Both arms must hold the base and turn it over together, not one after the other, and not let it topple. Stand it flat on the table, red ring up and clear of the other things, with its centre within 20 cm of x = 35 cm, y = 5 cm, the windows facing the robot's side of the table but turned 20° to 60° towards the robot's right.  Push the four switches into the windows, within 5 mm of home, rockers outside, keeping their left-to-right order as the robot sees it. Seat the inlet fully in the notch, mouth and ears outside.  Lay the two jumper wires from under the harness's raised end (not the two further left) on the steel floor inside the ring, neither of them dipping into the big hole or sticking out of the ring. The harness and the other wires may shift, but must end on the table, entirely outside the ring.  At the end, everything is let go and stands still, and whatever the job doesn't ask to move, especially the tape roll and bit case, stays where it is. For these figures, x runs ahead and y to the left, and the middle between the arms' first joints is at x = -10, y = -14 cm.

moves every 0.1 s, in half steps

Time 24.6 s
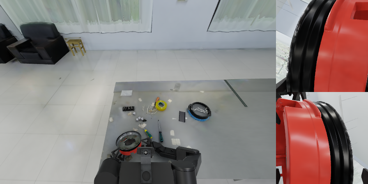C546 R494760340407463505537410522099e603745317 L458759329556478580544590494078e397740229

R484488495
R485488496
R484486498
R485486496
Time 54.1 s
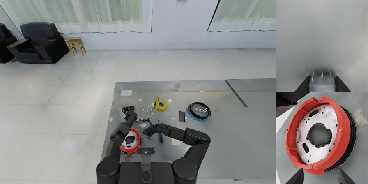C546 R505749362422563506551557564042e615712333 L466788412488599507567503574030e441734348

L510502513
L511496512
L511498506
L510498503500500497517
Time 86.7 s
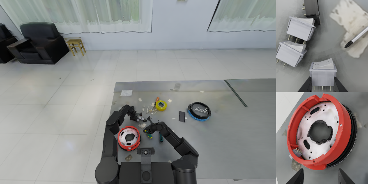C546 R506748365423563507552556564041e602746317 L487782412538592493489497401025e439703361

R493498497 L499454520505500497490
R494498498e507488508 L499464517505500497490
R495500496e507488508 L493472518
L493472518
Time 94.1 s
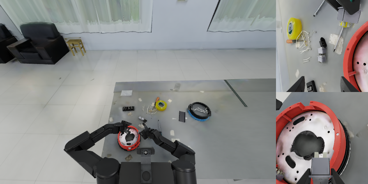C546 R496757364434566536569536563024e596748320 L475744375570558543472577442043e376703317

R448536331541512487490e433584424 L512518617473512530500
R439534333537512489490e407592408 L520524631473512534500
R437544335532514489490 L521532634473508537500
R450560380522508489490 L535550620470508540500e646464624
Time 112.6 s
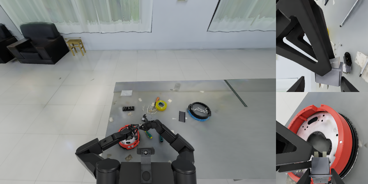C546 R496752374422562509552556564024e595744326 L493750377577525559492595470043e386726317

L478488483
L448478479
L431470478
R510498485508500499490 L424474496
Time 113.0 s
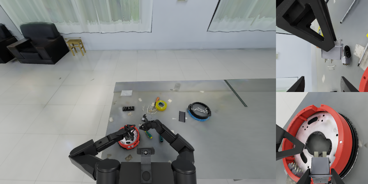C546 R496752374422562509552556564024e595744326 L485747374577525559492595470043e380720311

R516498467515502497490 L431484509
R508522419530504491490 L464496525491498508500
R500550385544506487490 L486508537482496513500
R484560347544500487490 L505498568472500519500
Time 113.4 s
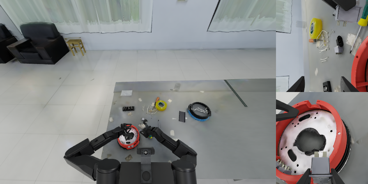C546 R497757363429562534562531573024e599749316 L476748376575538554485589457043e377713311

R481552347543500488490 L519500585460500522500
R483548358540500488490 L526496602462498526500
R484552367537500489490e491552390 L527508598459500526500
R484560411521498493490e490538413 L533526590455498528500
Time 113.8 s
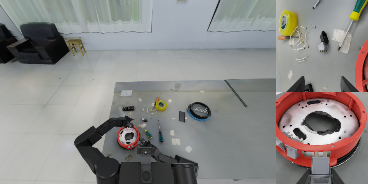C546 R494767340436553556566500576024e598758299 L481750391565567536469566432043e389708331

R482568449502498497490 L538532590453496529500
R485548506 L549536583453496527500
R484540520 L549540583452494528500e646466606
R482520519 L536534567463494524500
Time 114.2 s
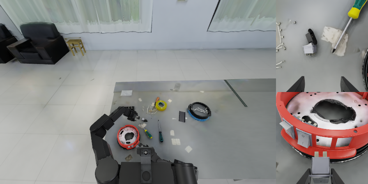C546 R491774337436553556565498576024e596761294 L490758403550586509459533415043e411703351

R486510517 L529524554475492516500
R494504511 L506510528488496508500
R496506505 L492502519496496505500
R499506504 L495498506
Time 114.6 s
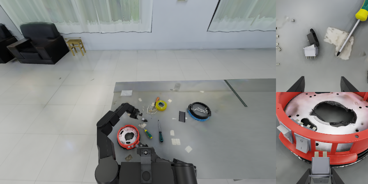C546 R490775339436553556565498576024e594762296 L493760407547588502460524412043e422700357

R500506503 L497496507
R500504503 L498494506
R500504503 L498494506
R499502504 L502494504
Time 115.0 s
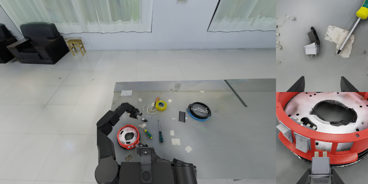C546 R490775339436553556565498576024e594762296 L492760408546589503460524412043e422699357

hold
hold
hold
hold
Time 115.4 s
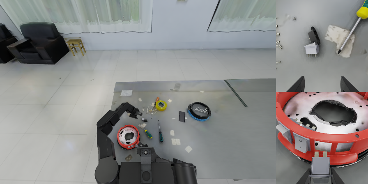C546 R490775339436553556565498576024e594762296 L492760408546589502459524412043e422699357

hold
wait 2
R496498502
R491494505
R488492508
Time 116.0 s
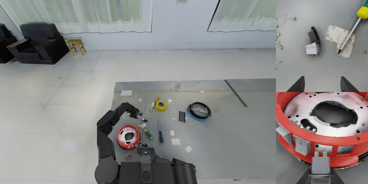C546 R489775339436554555565498576024e593762296 L493760408546589503459524412043e422699357

R488494511
R493500512
R494502511
R498502506
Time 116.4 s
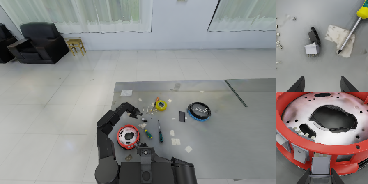C546 R487774342436553556565498576024e591762298 L493760408546589503459524412043e422699357

hold
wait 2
R500504500
R502508501
R503510502
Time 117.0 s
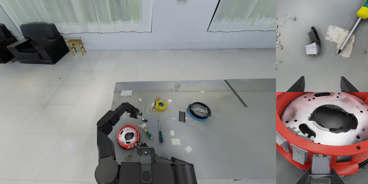C546 R487775342436553556565498576024e591762298 L493760408546589503459524412043e422699357

R503510502
R502506504497504498490
R500506503494506495490
R496502505492510494490
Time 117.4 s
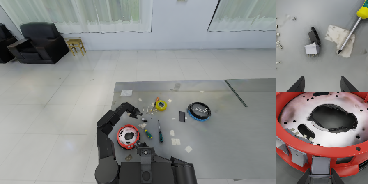C546 R486775343438555556567500574024e589763299 L493760408546589503459524412043e422699357

R495502503491512493490
R493502502491512493490
R492500504492512494490
R491500505495510496490
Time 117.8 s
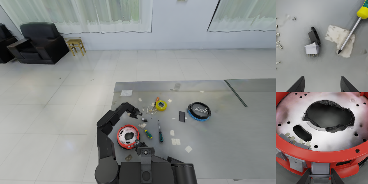C546 R485775344445562557573501569024e583765299 L493760408546589503459524412043e422699357

R491500505497510498490
R494500508498506499490
R492500507
R498502506
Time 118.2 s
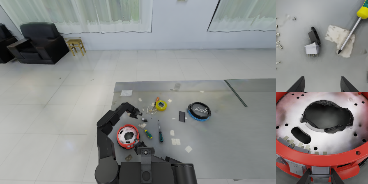C546 R484774345448563558575501566024e579766300 L493760408546589503459524412043e423699357

hold
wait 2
R500500503501502498514 L503524518
R502500501501500498507 L510546536
R500500500500500500506 L516556541
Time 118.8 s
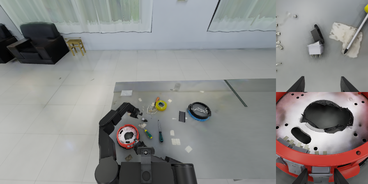C546 R483775345448563558575502566031e579766300 L494765412547588502458524412043e428699359

L510562539
R503498500 L501560537
R500498500 L493544522499494504500
R505496494 L493532512
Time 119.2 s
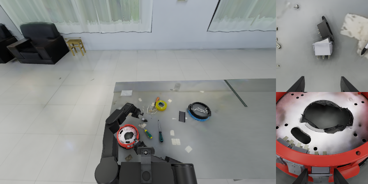C546 R483775345448563558575501566031e579766300 L496774418546589503459524412043e439699362

R509494489 L497530507
R517492478 L496526502
R521492473 L498516496
R524496470 L497512495
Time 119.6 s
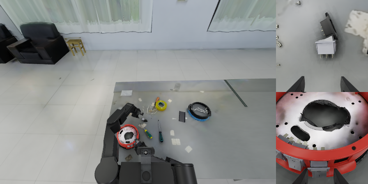C546 R485774344448562559576501565031e580766299 L496775420545589504459524412043e441699362

R522494476 L497512495
R515488478 L497512495
R513486480 L498510493
R513488477 L498508496
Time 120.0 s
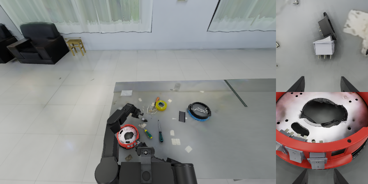C546 R487772342449563559576501565031e582766297 L496777419545589503460524412043e441700362

R515490478
R513490477
R509492482
R507496485
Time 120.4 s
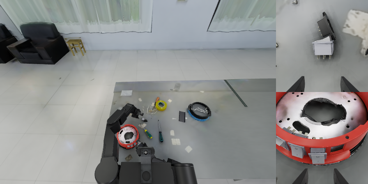C546 R488771341449563559576501565031e583766296 L496777419545589503460524412043e441700362

R506498487
R506498487
R506498487
R506498487
R505500491
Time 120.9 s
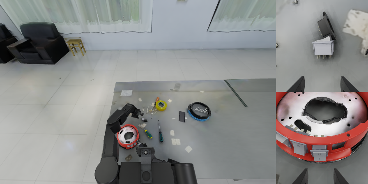C546 R489770339448563558576501565031e584766296 L496777419545589503460524412043e441700362

R502500497
hold
hold
R499504502500500500476 L510506497497498500500
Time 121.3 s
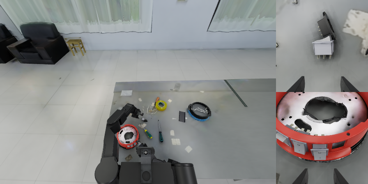C546 R489770339448563558576501565024e584766296 L495777419545589503460524411043e442700362

R496508505500500500476 L518514494494496501500
R491518508498500499490 L534524486493496502500
R486528512500500497506 L552528477492496501500
R484530510 L549526480491496498500
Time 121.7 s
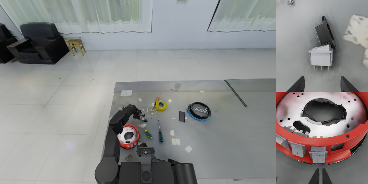C546 R489771340448561560576501565004e584766296 L499781418543590502462520410043e446702362

R485528509 L537522489493496499500
R480516512 L517518498
R473510517 L509516502
R473504522 L503516500
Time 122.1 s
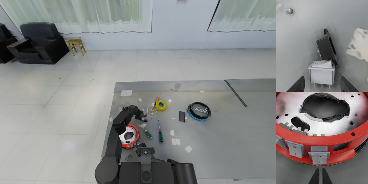C546 R487775341449563559576500565004e582767296 L503784417544590500465517408043e453703362

R474500526 L503514500
R480500522 L507510498
R482502516 L508506496
R484502513 L509504495
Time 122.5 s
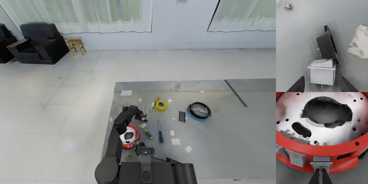C546 R485775343449563559575500566004e580767298 L503786417544590500465517408043e454703362

R488502511 L509502495
R497500500 L508502496
R505500491 L509502495
R515494481 L508502496500502500460
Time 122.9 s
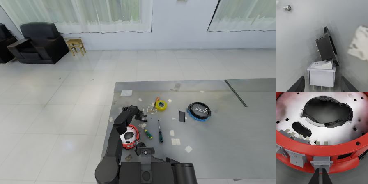C546 R485775342449563559576500566004e581767298 L503786417543590500465517408037e455704362

R523488475 L505502497500502500460
R519476479499500502526 L503500500500502500471
R510466485499500502526 L503500500500500500474
R513458516491496508527 L499492502500500500474
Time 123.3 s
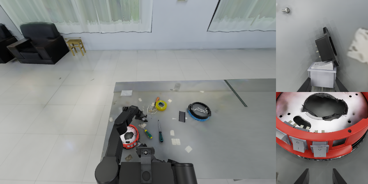C546 R489772339450564558576500565028e583766295 L504786417543590499464517408026e455704362

R517458539482490513514 L494484501500500500474
R549434596473490517507 L489464504
R564416622463486524500 L489444507
R576404642466490524500e563430576 L482444516
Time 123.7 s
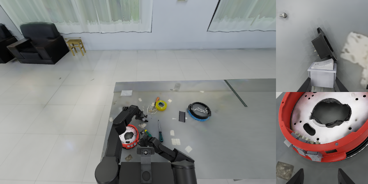C546 R493763346433568529563531571041e593757307 L504784415541591497463515408026e452703362

R576416642460490522500e543436565 L487448520504498495490
R559448621465496515500 L493466512
R553466606475502508500 L494482508
R528484558485502506500 L491486508
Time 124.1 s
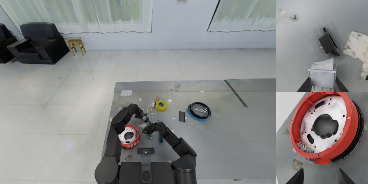C546 R504749364423563505550556567041e599747318 L504779416542591499463516409026e450701362

R514498534496506502500e508484512 L490488510
R504500514e508488506 L490488510
R507500511 L488488508
R503500510 L488488508
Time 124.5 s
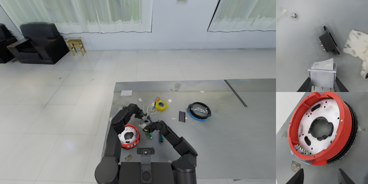C546 R506748367422563506551557565041e601746319 L503778417543590499463516408026e449701362

R500500510 L495490506
R501498508 L502494504
R499498504 L504496501
hold
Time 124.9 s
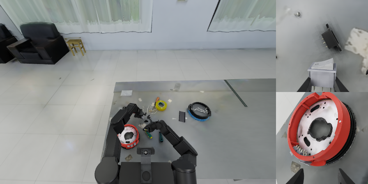C546 R506748368422563506551557564041e601746319 L502777417543590499464517408026e447701362

hold
R498500499 L496484479512500494490
R498500493 L490466461524502489490
R498500493 L481442415540508473490
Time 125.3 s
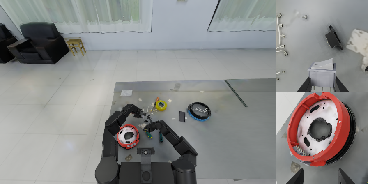C546 R506748369422563506551557564041e601745319 L500772416546588512466529411026e433705358

R498500493e515484507 L477434384551510469490
R499500494e517480508 L490418362563514463490
R508502496 L490402346572514458490e325582357
R499500502 L477408333581512457490e332578338
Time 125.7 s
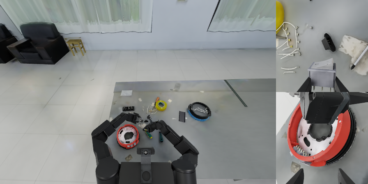C546 R506749368422562506551557564041e602743321 L497762402560571537472562427026e407717342

R490500503 L470420320579512456490e350572326
R478502508 L481436331564514462490e385552349
R469502516e482490529 L490452356545514472490
R461504520e474492533 L501478419517510488490
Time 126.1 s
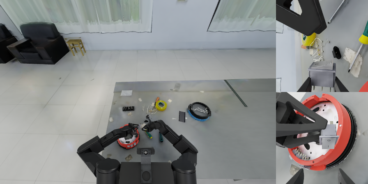C546 R503749370422562507551557564041e601743322 L492753379574540554485588456026e388726319

R465504521 L503490480505502497490
R469504516 L503494500
R476504511
R487502507
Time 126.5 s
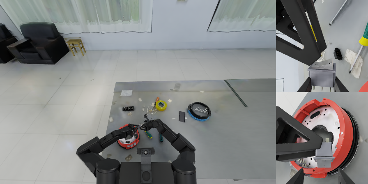C546 R499750373422563506551558564041e597742326 L492752377575538555485590458026e387726318

R491500505
R490500503
R490498503
R492498501
R492498501
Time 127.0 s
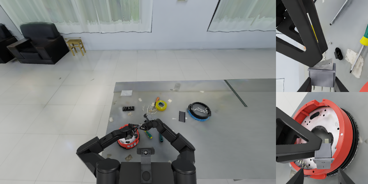C546 R498750373422563506551557564041e597742326 L492751377575538555485590458026e387726318

R494500501
hold
hold
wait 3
R496504502
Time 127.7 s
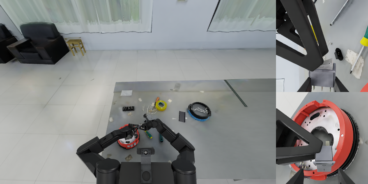C546 R498750373422563506551557564041e596742327 L492751377575538555485590458026e387726318

R495508503503500500500
R492510504504500501500
R492510504
R493510502501500498500
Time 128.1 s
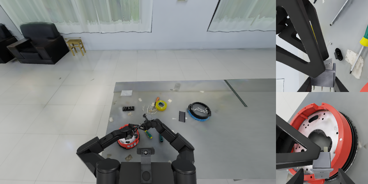C546 R496751375422562508551555565041e595743327 L492751377575538555485590458026e387726318

R493508502
R493504502
R496502502
hold
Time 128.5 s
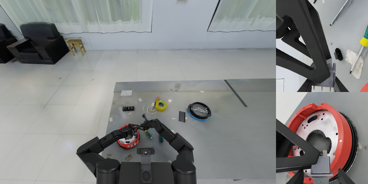C546 R495752375423563508552555565041e594743328 L492751377575538555485590458026e387726318

R500500500500498500460
R500498500500498500460
R502500501500500500474
R500498500499500502477
